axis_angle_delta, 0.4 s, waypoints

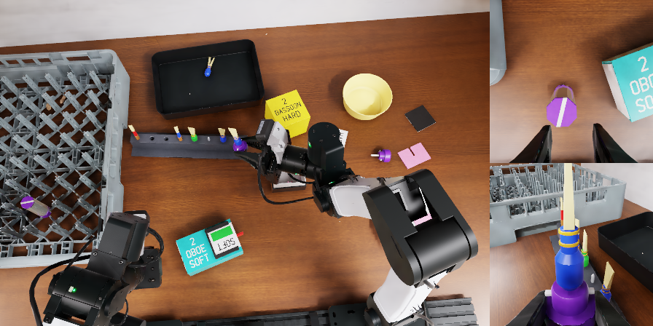R 359 -1 128, 40 89 -20, 91 -41 0, 29. L 144 204 130, 32 -4 -95, -2 -100 4, 28. Camera 21 11 915, 36 -2 -93, -8 -100 -1

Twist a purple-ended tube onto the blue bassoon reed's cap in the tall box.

right rotation: 0.15 -0.88 -0.45 0.1; gripper: 0.0
left position: -0.5 0.7 -0.9; rotation: 0.55 0.75 0.37 2.2
